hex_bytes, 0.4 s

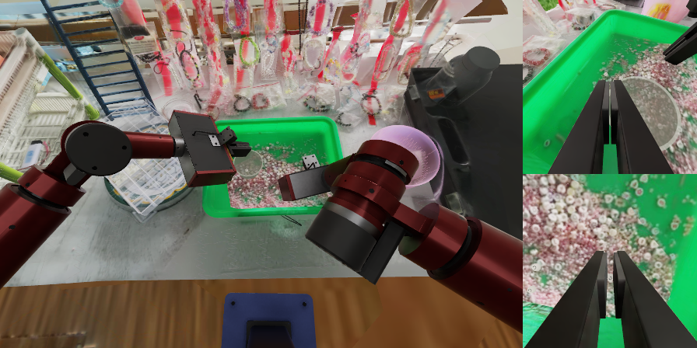R 104 458 183, -8 95 30, 97 1 25, 5. L -44 424 255, 73 60 33, 41 0 -91, 1. Camera 479, 0 91 41, 100 0 0

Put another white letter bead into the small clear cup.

8068087FE8078027FDFC0800800800800800800FFF
